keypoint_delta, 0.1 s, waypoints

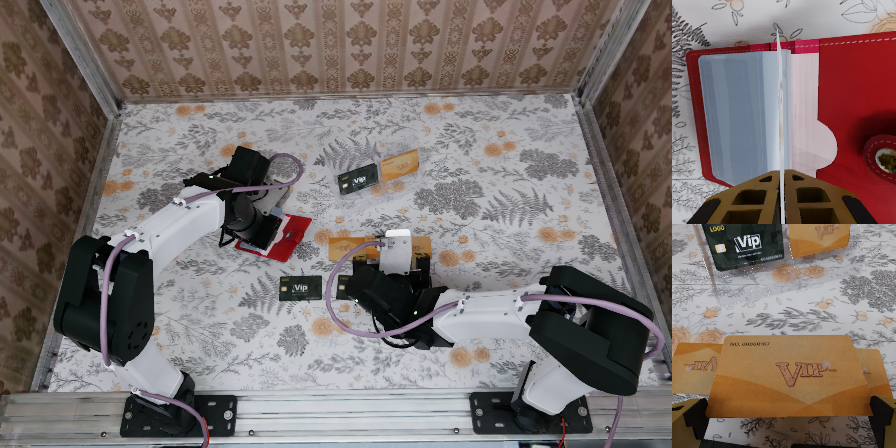R 72 870 427, -3 50 86, 100 0 3, 84. L -172 874 487, 13 96 25, 88 0 -48, 1. Camera 947, -3 86 50, 100 3 0

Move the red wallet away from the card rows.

R448502508507500501496499499 L448500505490501507496501499
